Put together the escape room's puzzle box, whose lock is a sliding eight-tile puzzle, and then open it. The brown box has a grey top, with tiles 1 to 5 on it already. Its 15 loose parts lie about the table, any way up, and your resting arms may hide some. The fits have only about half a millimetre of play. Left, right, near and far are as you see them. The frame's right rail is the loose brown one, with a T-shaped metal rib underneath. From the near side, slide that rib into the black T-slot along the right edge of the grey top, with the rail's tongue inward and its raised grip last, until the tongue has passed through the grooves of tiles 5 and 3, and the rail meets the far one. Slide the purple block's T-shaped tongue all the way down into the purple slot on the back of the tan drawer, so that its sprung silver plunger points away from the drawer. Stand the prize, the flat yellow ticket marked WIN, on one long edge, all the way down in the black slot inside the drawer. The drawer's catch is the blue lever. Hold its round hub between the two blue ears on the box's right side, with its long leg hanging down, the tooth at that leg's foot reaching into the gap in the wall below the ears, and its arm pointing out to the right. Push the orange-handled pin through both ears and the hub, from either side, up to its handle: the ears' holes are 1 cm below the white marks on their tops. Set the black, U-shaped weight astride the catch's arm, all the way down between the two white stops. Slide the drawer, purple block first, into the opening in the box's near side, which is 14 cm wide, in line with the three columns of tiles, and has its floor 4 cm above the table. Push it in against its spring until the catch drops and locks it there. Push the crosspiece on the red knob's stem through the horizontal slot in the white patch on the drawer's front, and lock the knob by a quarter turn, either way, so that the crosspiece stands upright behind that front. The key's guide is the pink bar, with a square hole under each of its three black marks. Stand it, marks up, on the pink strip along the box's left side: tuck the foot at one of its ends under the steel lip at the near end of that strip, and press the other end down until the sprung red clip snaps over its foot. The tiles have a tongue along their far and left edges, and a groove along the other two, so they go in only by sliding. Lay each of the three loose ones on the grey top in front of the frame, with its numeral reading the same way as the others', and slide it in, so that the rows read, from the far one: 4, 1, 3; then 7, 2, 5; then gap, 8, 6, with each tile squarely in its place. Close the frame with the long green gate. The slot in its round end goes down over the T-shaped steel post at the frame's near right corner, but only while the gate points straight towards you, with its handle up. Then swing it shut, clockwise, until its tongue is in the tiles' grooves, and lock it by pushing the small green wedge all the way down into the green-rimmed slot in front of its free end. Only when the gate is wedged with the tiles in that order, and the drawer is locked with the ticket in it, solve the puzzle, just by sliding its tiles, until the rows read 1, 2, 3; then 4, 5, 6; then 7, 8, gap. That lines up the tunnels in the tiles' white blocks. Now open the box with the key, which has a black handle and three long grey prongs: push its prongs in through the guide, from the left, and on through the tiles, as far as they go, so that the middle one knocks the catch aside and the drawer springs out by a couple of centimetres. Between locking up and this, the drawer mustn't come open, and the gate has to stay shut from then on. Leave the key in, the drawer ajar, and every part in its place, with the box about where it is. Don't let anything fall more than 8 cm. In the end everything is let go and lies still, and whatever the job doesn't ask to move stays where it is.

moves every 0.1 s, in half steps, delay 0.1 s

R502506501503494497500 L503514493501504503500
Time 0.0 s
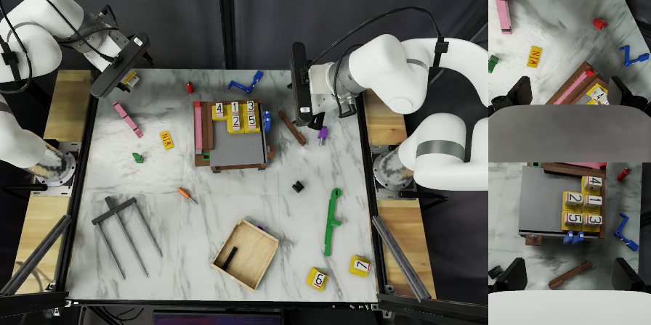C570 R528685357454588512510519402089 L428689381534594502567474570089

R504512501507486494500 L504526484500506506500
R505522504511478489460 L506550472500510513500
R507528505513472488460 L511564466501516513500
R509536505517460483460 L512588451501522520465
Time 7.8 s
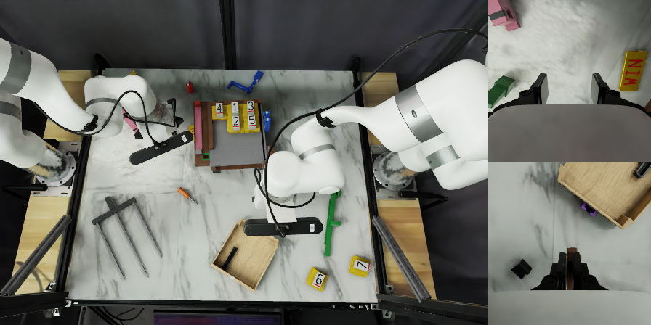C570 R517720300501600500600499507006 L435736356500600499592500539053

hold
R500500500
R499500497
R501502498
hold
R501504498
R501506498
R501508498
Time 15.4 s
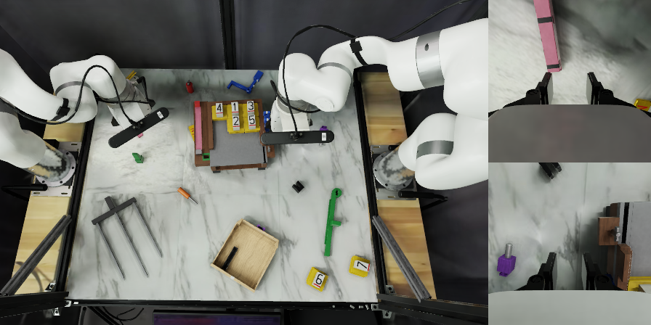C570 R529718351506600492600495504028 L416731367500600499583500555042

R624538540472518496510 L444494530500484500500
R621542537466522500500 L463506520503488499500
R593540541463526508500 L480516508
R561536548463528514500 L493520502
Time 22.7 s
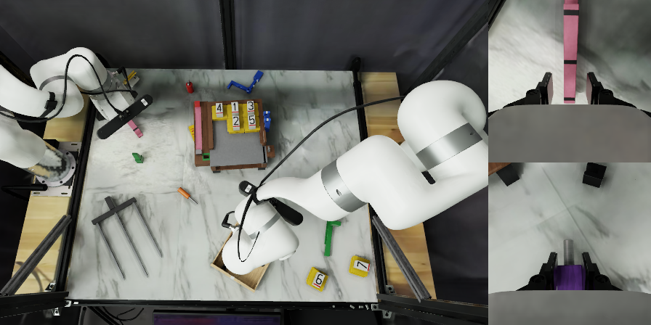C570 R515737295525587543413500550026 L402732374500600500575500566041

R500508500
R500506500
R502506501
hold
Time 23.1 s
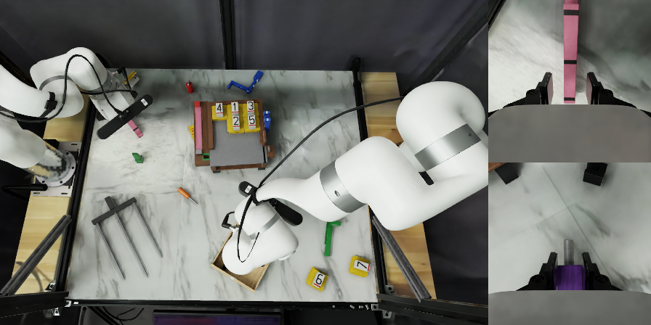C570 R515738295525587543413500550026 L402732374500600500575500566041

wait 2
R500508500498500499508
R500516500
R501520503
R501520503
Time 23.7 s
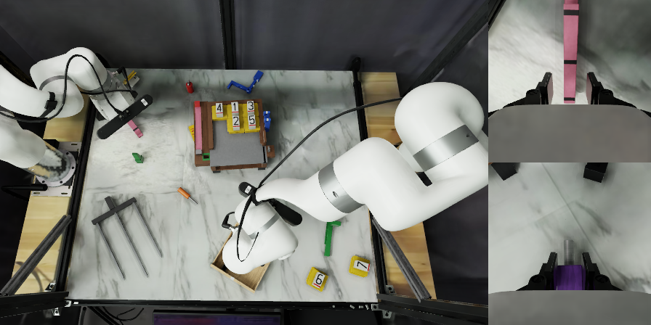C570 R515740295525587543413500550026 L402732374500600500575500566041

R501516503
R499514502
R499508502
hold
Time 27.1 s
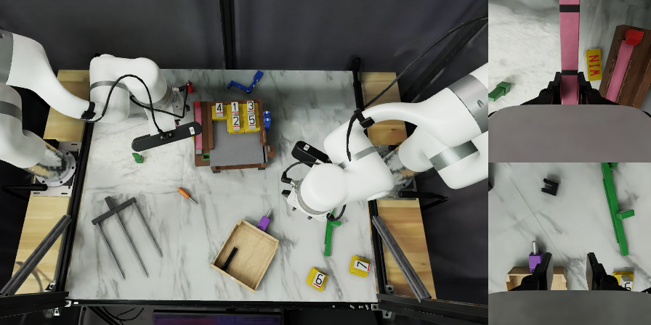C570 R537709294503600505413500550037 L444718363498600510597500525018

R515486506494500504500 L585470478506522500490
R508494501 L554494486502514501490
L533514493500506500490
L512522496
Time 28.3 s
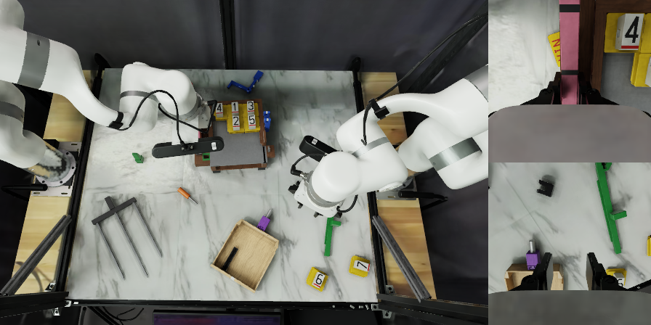C570 R540706295500600500413500550037 L463718358499599513600500508018

hold
L500506500500502500508
L501510498
L498512499
L498510499
L499508497
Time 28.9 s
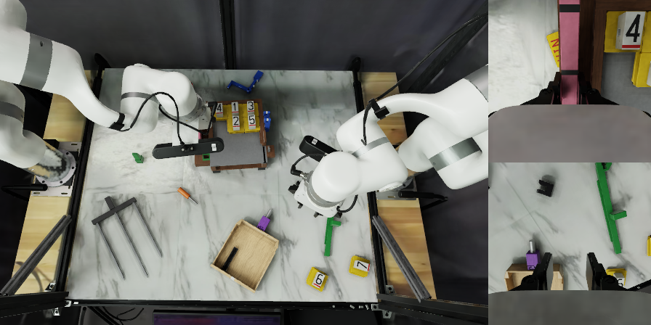C570 R540706295500600500413500550037 L463719358499599513600500507018

L499506497
L500504496
L500502494
L500502489
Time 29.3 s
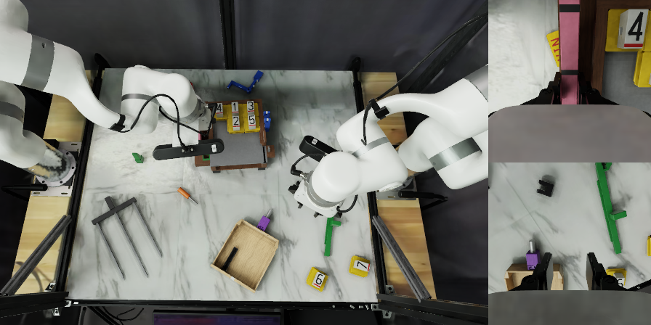C570 R540706295500600500413500550037 L463720357499599513600500507018

L500502487
L500500489
L499500491
L500500494
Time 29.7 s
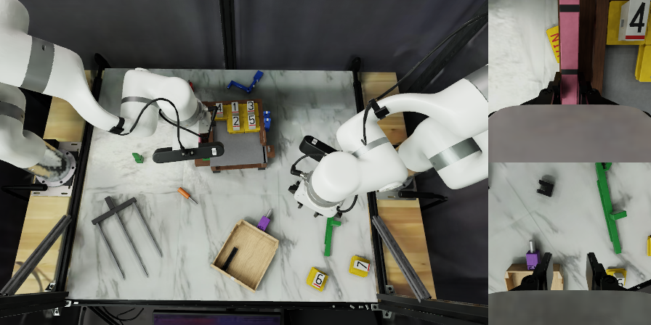C570 R540706295500600500413500550037 L463720355499599513600500507018

L501500496
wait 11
L501502498
L500504500496500499500
L500504500492500499500
L497506501492500499500
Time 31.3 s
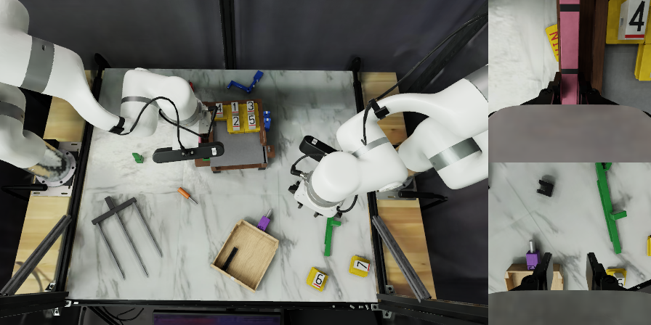C570 R540706295500600500413500550037 L463720355499599512600500507018

L499506502494500500500
L499506504494498500500
L499506504494498500500
L499506504494500500500
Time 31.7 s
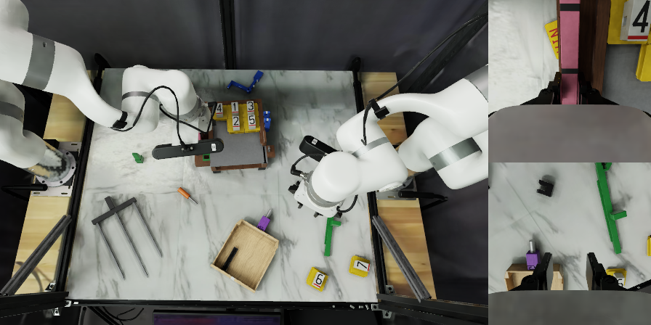C570 R540706295500600500413500550037 L463721355500600506600500508018

L499508504494500500500
L499508504494500500500
L499506504
L499506504496500500500
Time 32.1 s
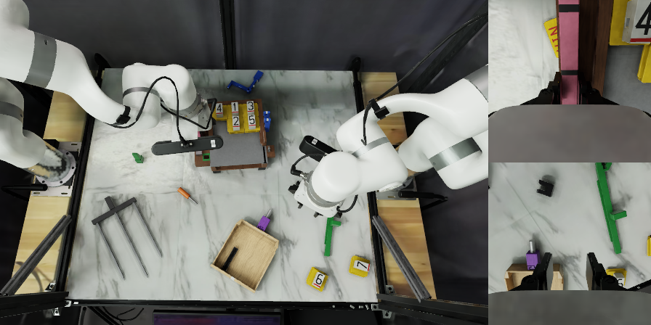C570 R540706295500600500413500550037 L463722355500600502600499507018

L499504502
L499504502
hold
hold
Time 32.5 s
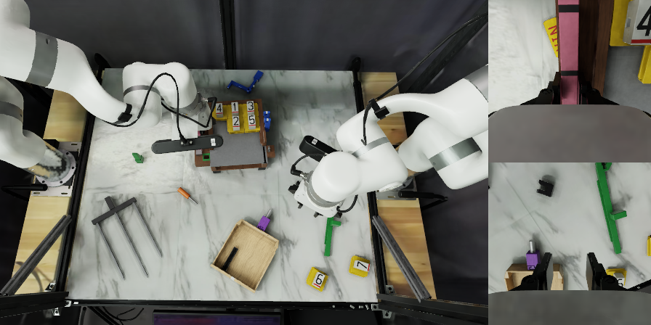C570 R540706295500600500413500550037 L463722355500600500600500507018

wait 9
L499500502500500500514
L500498500500500500511
L500496500500500500508
L500494500
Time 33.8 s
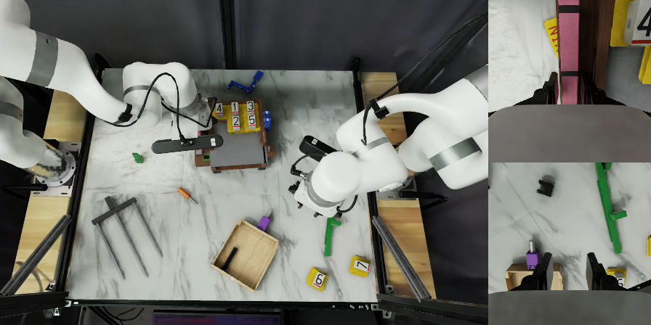C570 R540706295500600500413500550037 L463722355500600500600500507028

L502480501
L502470501
L506440500
L504420500
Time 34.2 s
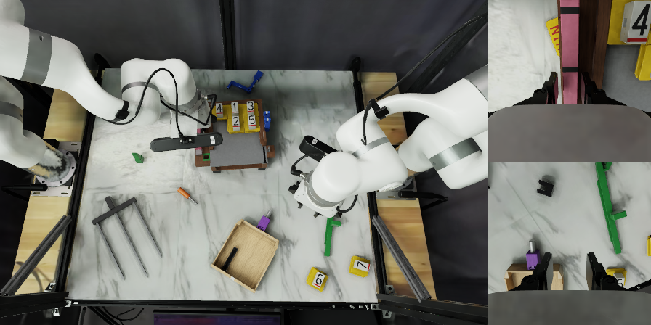C570 R540706295500600500413500550037 L462718355499600500600501507029

L501404522511516498540
L491406541521530501540
L486440555528540504540
L483476562533546508530
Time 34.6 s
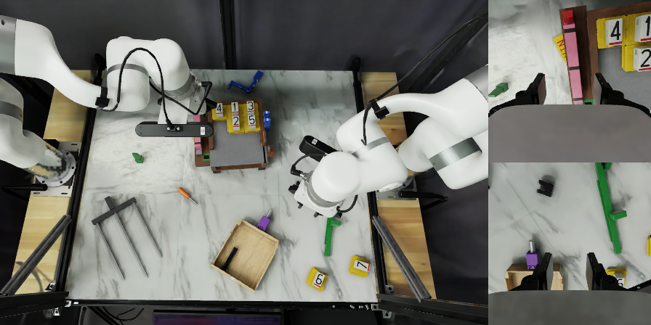C570 R540706295500600500413500550037 L461701361498599511600503491064

L479500556531548514518
L482500553531550514508
L486500550530548516500
L488502544530548518500
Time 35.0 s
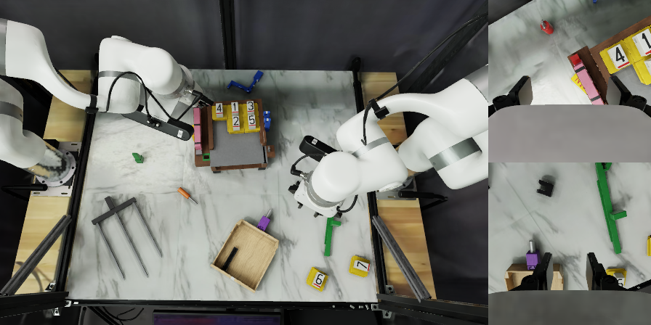C570 R540706295500600500413500550037 L458699374498593536588518457087

L492500540529548519500
L491498535529548519500
L495496530528548521500
L495498526528548523500
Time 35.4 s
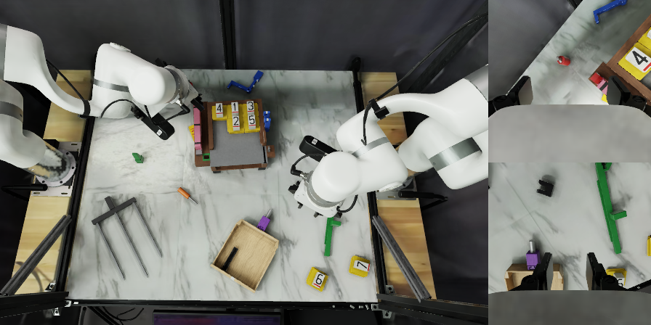C570 R540706295500600500413500550037 L457698383503582556563542435087

L499498519528548523500
L498498516527546525500
L500500511526546527500
L502500507526546527500
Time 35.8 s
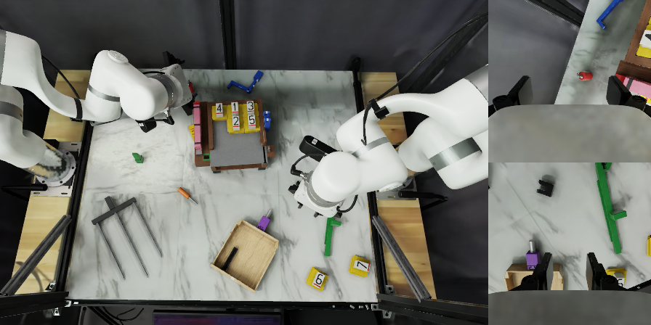C570 R540706295500600500413500550037 L457697387512570570527566430087

L501502503526546527500
L502502501526546527500
L501506496526546529500
L501508492527546529500
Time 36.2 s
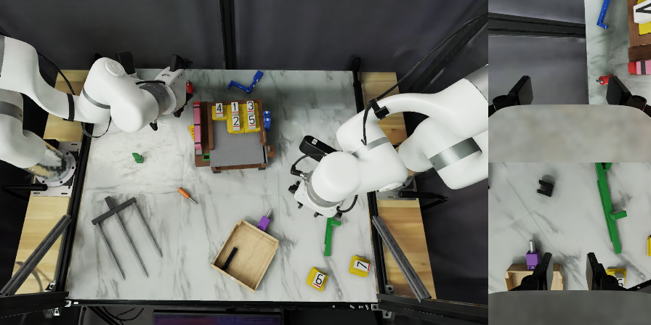C570 R540706295500600500413500550037 L459697387526559577487581443087

L500510487527544529500
L499510485527544529500
L498512482527544529500
L497516480527542529500
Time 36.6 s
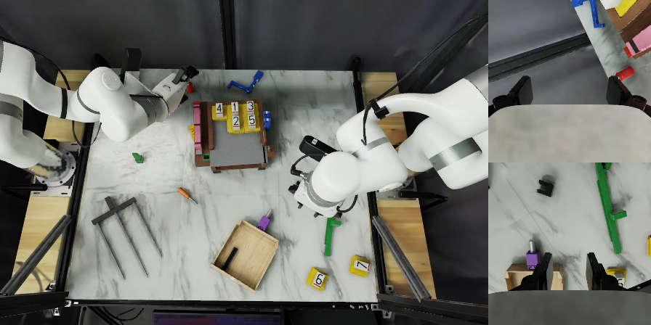C570 R540706295500600500413500550037 L460699385541549577453583472087

L496520477527542531500
L495520474529544532500
L491522473529544530500
L488524470527542529500
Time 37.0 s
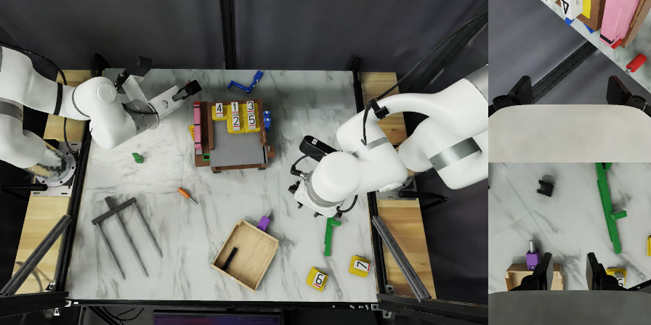C570 R540706295500600500413500550037 L460702379555544571431571510087

L486526469527542529500
L484528468529542530500
L480532469529542530500
L478532466529544530500
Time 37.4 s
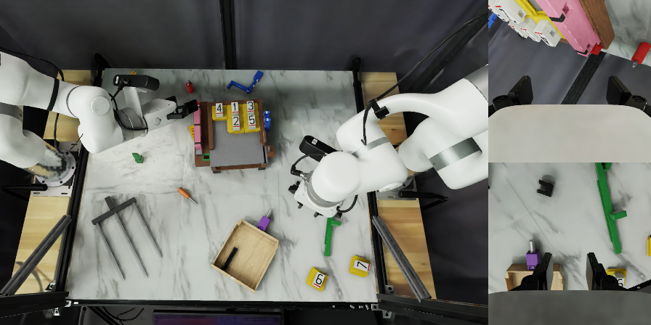C570 R540706295500600500413500550037 L457708373567543560426548547087

L474534467530542528500
L471538468530542528500
L470556467532544529500
L468566471532542529500
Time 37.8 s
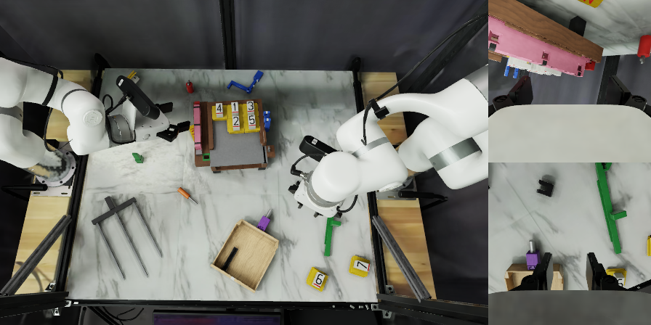C570 R540706295500600500413500550037 L452715365575546547441518578087

L472590477519528522500
L483600487509514510500
L492586493504508508500
L499562497500504506500
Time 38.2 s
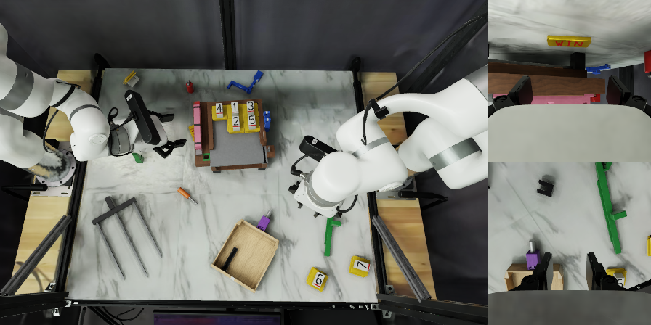C570 R540706295500600500413500550037 L449732362578549539455500589087

L513532505
L514520507
L511506506
L504500501
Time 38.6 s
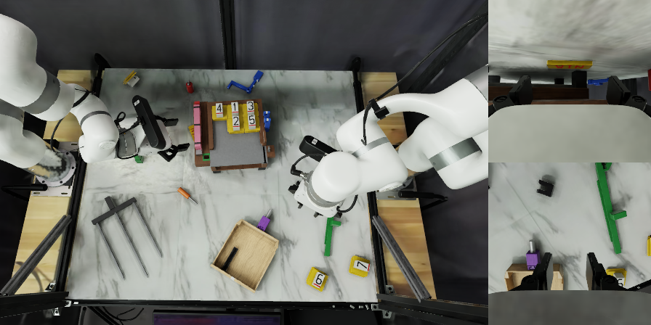C570 R540706295500600500413500550037 L450739362577550538456500590087

hold
hold
L514508507
L529516513
L532520516
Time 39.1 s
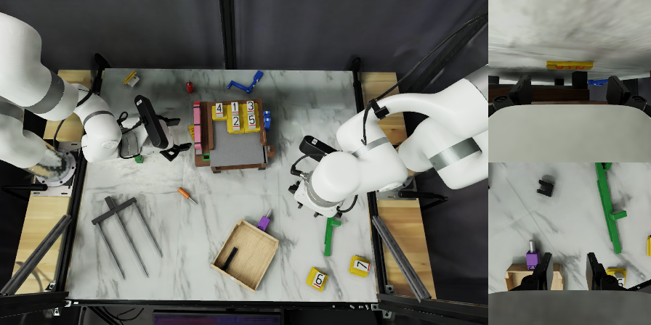C570 R540706295500600500413500550037 L452740363578550538456500590087

L532518516
L525514514
L518510509
L511506506501500498460
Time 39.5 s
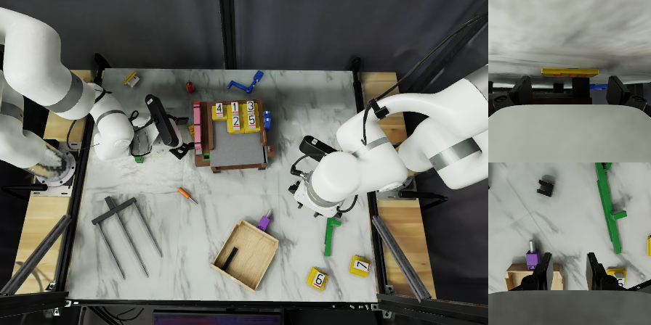C570 R540706295500600500413500550037 L458743366577550538456500590087

L506504502501500498460
L502502501500500500460
L500500500500500500460
L500500500500500500460
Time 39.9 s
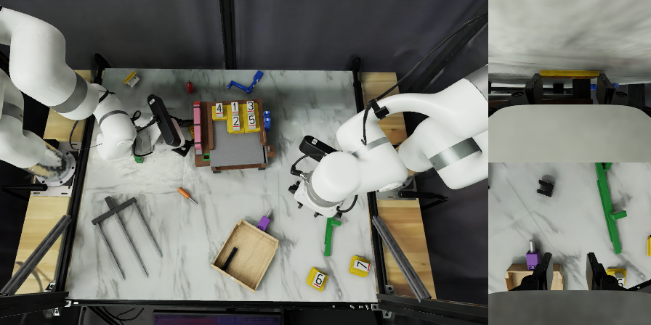C570 R540706295500600500413500550037 L459744367578550538456500590065

L500500500500500500460
L491492497
L482482491
L470472484
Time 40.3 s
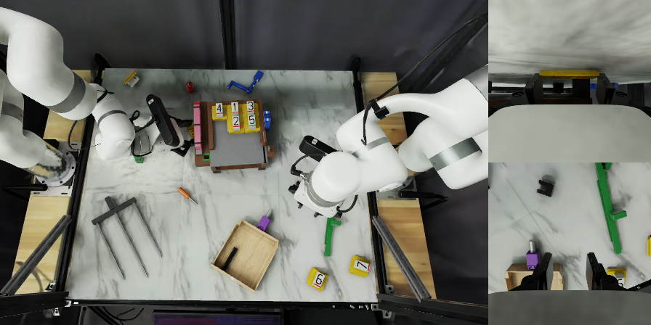C570 R540706295500600500413500550037 L458743366578550538456500590065

L458468480
L462472482
L471480485
L488490493
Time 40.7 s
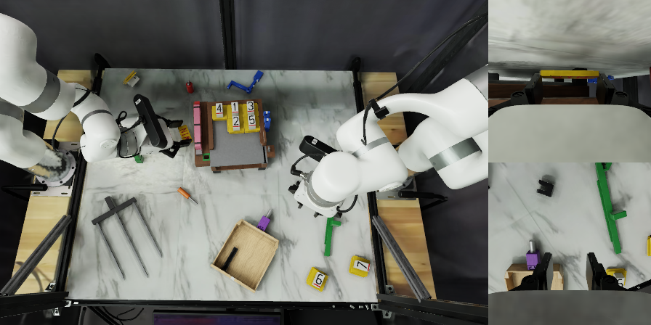C570 R540706295500600500413500550037 L451737363578550539456500590065

L496496499
hold
hold
hold
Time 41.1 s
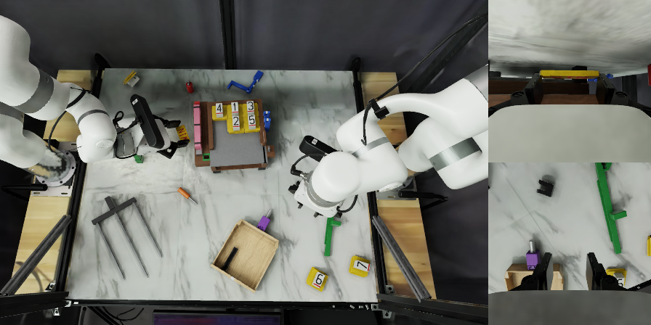C570 R540706295500600500413500550037 L450736362578550538456500590065

hold
R497498501494506498500 L494492487503502499490
R493496502491512497500 L491484473506504496490
R485492505486522493485 L477472453509508493490
R481490506479528488485 L465466440514510492490
R475488510473538486489 L481448420519516488490
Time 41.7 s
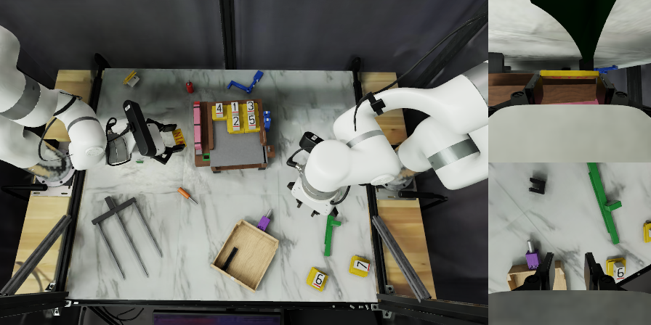C570 R539705295503600493418507557033 L448733357580546538458497591065

R471486510470546484500 L503436407525522484490
R470486512468546484500 L543434407525520484490
R470486512466546481500 L570440411522516487490
R468486512466548481500 L587442409516512487490
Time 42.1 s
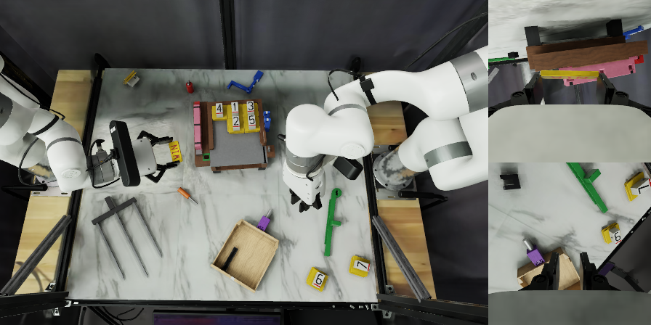C570 R534702296509594468441531575022 L448721340588531535468484594065

R466484511468548484500 L587446409515510489490
R468484512468546484500 L590452408514508490490
R468484512466546483500 L590454408510508491490
R465484513466548483500 L593460406509506493490
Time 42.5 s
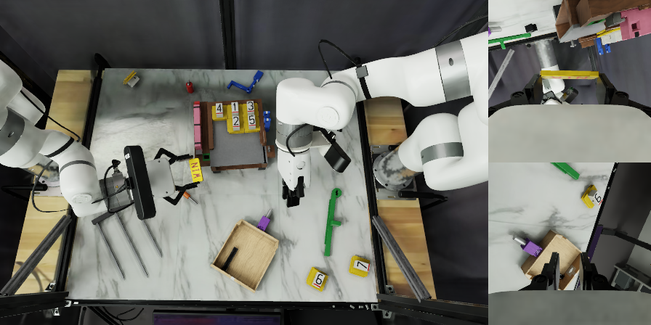C570 R526698297503579439479560577022 L468709320593519531474474593065

R465484513466548483500 L596464410509504493490
R467484515466546483500 L601472412507504494490
R468484516466546483500 L604474415504504495490
R472488513470540484500 L596478425504504495490
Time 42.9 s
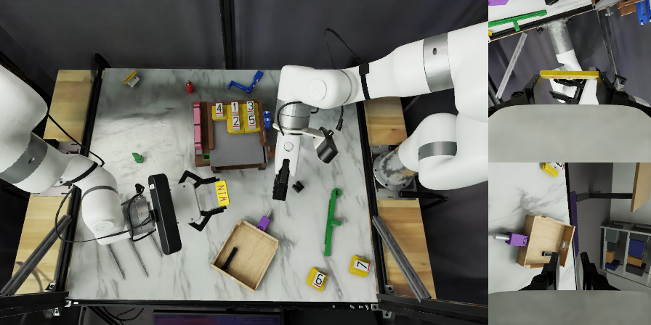C570 R518694300487561422513579560022 L488703302595513529476468592065

R477492511473536486500 L587482434504502495490
R481502495483524489500 L564490449
R486514480491512495500 L547492460
R490514475 L531494475501502498490
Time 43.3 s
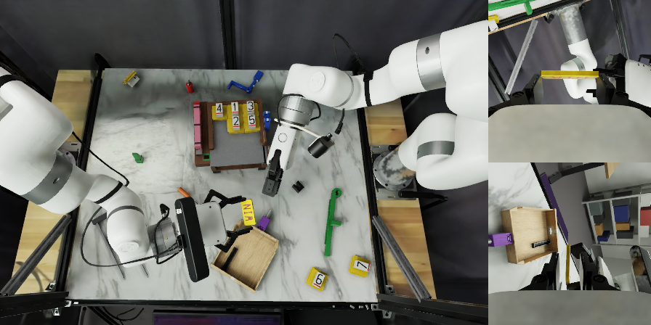C570 R513693300473549417532586541022 L503700290595511528477466591065

R497514480 L522496482
R498506489 L512500492
R501502496 L505500498
hold
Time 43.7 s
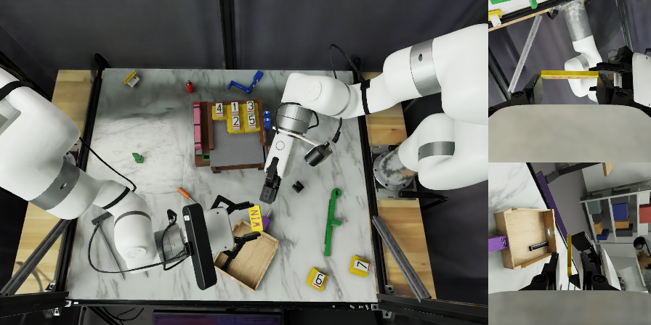C570 R512695297473549417533586540022 L507699287596510527477466591065

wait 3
R495508485
R492516471502502501500
R491520467
R492520465
